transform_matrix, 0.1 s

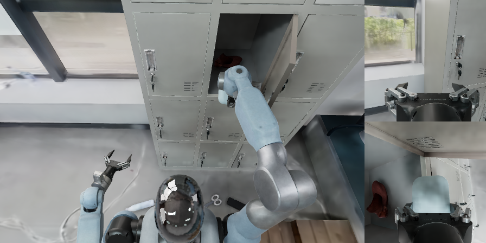R 560 -229 1034, 53 -16 -83, -83 10 -55, 82. L 418 330 708, 93 -25 -28, -26 -97 0, 104. Camera -101 -7 1778, 56 1 -83, 2 -100 0
right matrix: -0.174 -0.828 0.533 0.560 -0.982 0.103 -0.161 -0.229 0.078 -0.551 -0.831 1.034; gripper: 0.082
left matrix: 0.275 -0.256 0.927 0.418 -0.071 -0.967 -0.246 0.330 0.959 0.002 -0.284 0.708; gripper: 0.104

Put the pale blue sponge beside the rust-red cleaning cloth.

right matrix: -0.158 -0.831 0.534 0.574 -0.981 0.070 -0.182 -0.231 0.114 -0.552 -0.826 1.035; gripper: 0.041
